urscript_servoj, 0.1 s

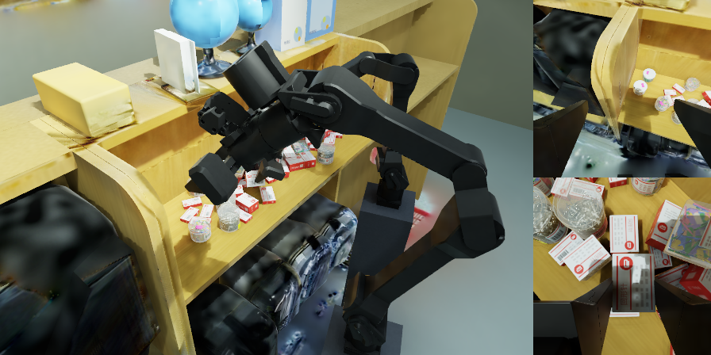R joints 13 94 58 -29 -7 -14, 360 -125 68, 38 21 -90, 49 -87 0, 34. L joints 3 65 86 -61 2 3, 297 241 345, 77 1 -64, 0 -100 -1, 86. Camera 35 667 697, 28 -75 -60, -94 -35 0
servoj([0.2314, 1.6480, 1.0197, -0.5051, -0.1166, -0.2525]) # right
rq_move(154) # right
servoj([0.0553, 1.1271, 1.4968, -1.0649, 0.0347, 0.0466]) # left
rq_move(0) # left

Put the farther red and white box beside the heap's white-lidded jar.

servoj([0.3241, 1.6204, 1.0877, -0.5767, -0.0657, -0.1354]) # right
rq_move(168) # right
